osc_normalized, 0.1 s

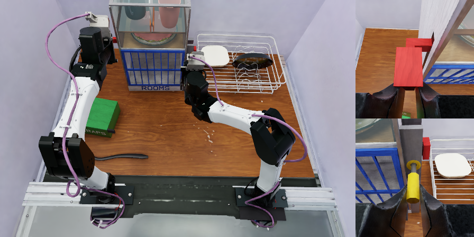R 465 -5 237, 100 2 1, 2 -100 -1, 16. L 468 304 300, 94 3 -35, 3 -100 0, 12. Camera -168 68 934, 49 -3 -87, 1 -100 5

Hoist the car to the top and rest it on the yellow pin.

[0.019, 0.000, -0.001, 0.000, 0.000, 0.000, 1.00, 0.002, 0.000, -0.001, 0.000, 0.000, 0.000, 1.00]
